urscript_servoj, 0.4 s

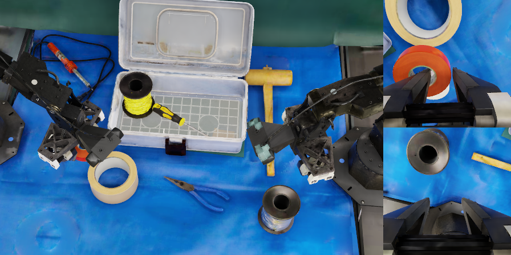R joints 26 -26 35 0 81 5, -91 -269 188, 1 0 -100, 94 34 1, 42. L joints -14 -10 37 0 64 16, -65 202 113, 1 0 -100, -86 51 -1, 24. Camera -643 -97 1200, 52 5 -85, 9 -100 0
servoj([0.4459, -0.4540, 0.6093, 0.0025, 1.4146, 0.0817]) # right
rq_move(87) # right
servoj([-0.2490, -0.1780, 0.6380, 0.0021, 1.1173, 0.2866]) # left
rq_move(158) # left

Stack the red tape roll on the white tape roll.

rq_move(83) # right
servoj([-0.1276, -0.4553, 0.8846, 0.0042, 1.1539, 0.3926]) # left
rq_move(255) # left
